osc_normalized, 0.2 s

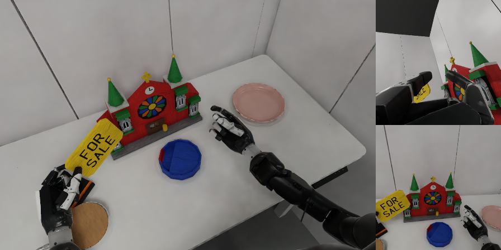R 498 -155 187, 44 62 65, 90 -35 -27, 22, tips -7 128 176, -6 172 177, -9 118 108, -35 125 113, -59 129 105. L 496 241 205, 41 -86 31, 91 42 -2, 7, tips 6 135 177, 6 164 175, 12 122 112, 39 125 116, 64 129 106. Camera 92 140 789, 53 -28 -80, -46 -89 0

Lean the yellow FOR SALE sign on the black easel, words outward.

[0.000, 0.000, 0.000, 0.000, 0.000, 0.000, 0.44, 0.000, 0.000, 0.000, 0.000, 0.000, 0.000, 0.000, 0.000, 0.000, 0.000, 0.000, 0.000, 0.000, 0.000, 0.000, -0.026, 0.154, -0.078, 0.095, 0.073, 0.078, 1.00, 0.000, 0.000, 0.000, 0.000, 0.000, 0.000, 0.000, 0.000, 0.000, 0.000, 0.000, 0.000, 0.000, 0.000, 0.000]
